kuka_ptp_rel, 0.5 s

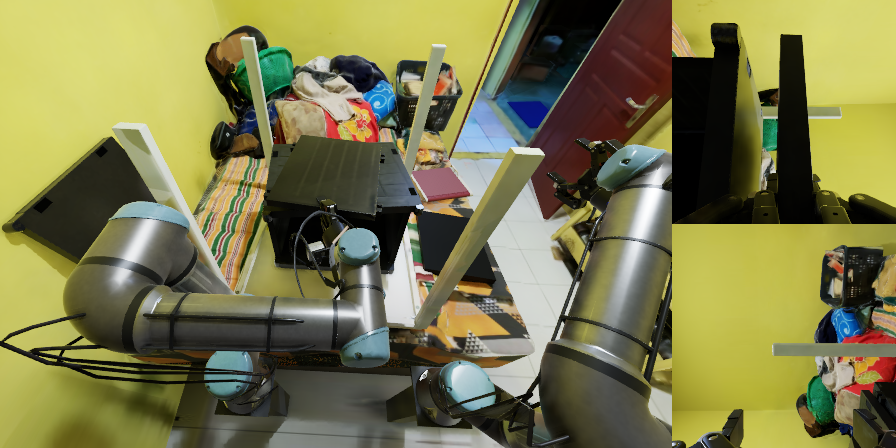R joints -122 -76 -84 -200 220 -269, 410 -474 627, 95 31 1, 1 0 -100, 88. L joints 3 -100 106 -12 -21 -82, 395 93 445, 92 40 -4, 5 0 100, 25. Camera -117 41 974, 64 1 -77, 5 -100 2

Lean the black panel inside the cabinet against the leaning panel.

R: GRIP(87.4)
L: PTP_REL {A1 2.23, A2 1.06, A3 -2.72, A4 -0.77, A5 -2.30, A6 1.08}
L: GRIP(0.4)
